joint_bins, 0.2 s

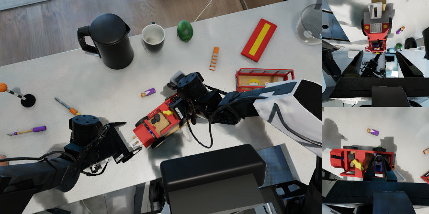R joints 42 116 -64 -8 -12 5, 362 -39 136, 43 31 -85, 49 -87 -7, 17. L joints -28 95 -28 -27 -18 -143, 272 124 160, 28 -63 -73, 92 39 1, 85. Camera 169 52 816, 26 -5 -96, -18 -98 0

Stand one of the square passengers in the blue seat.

127 130 129 126 128 128 0 128 128 128 128 128 128 214
